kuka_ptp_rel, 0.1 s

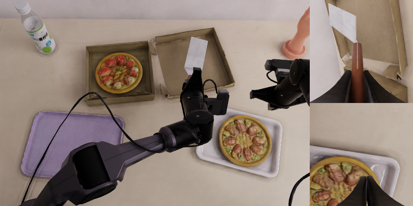R joints -2 107 -75 0 63 -2, 356 -326 124, 6 0 -100, -5 -100 0, 0. L joints -63 131 -108 58 60 8, 398 -79 148, 80 7 -60, -60 10 -79, 15. Camera 10 -7 874, 41 3 -91, 5 -100 -1

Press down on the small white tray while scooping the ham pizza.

L: PTP_REL {A1 0.23, A2 -3.56, A3 3.17, A4 -2.66, A5 -1.55, A6 4.62}
L: GRIP(0.0)
